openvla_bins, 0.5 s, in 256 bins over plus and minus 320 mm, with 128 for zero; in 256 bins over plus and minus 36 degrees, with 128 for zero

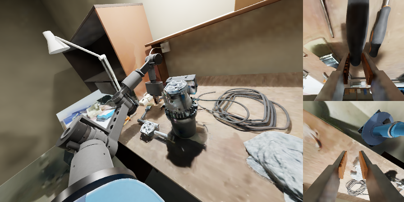R 358 158 -84, 32 80 51, -94 20 28, 20. L 40 7 737, 18 90 40, 69 17 -71, 18. Base. Head 57 42. Camera 441, -32 -80 -50

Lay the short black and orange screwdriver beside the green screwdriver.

128 128 128 128 128 128 73 130 133 131 128 128 128 0 128 128 128 128 128
